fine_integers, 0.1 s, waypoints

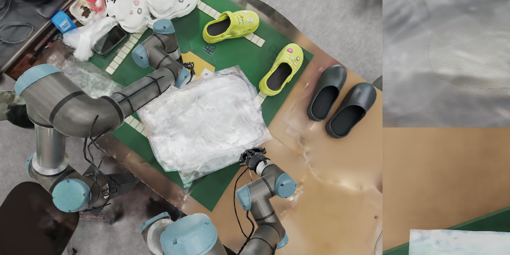R 530 -205 19, 23 48 -85, -90 44 0, 0. L 605 197 9, -26 -42 -87, -85 53 0, 88. Camera 325 -60 1138, 13 9 -99, 58 -81 0
53020,-20471,1908,-13995,22394,4019,40,60462,19712,901,12984,-23318,3389,8760

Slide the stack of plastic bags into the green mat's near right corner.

53514,-21736,1916,-14233,22272,4090,13,58645,18611,987,13602,-22994,3596,8721
